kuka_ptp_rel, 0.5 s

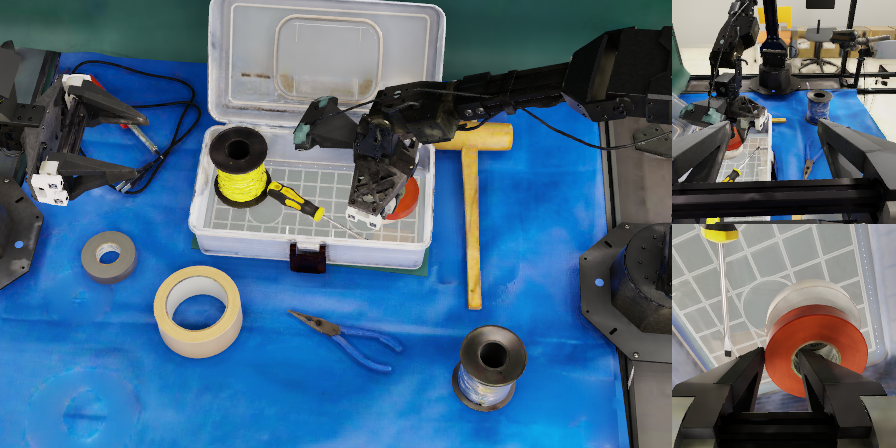R joints -14 15 19 0 56 5, 95 -100 41, 0 -2 -100, 94 -34 1, 24. L joints -1 -58 71 -2 -11 1, -2 190 281, -1 -100 -3, -100 1 1, 63. Camera -643 -97 1200, 52 5 -85, 9 -100 0

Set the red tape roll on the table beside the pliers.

R: PTP_REL {A1 8.27, A2 -2.38, A3 -11.65, A4 0.09, A5 14.23, A6 8.36}
R: GRIP(0.0)
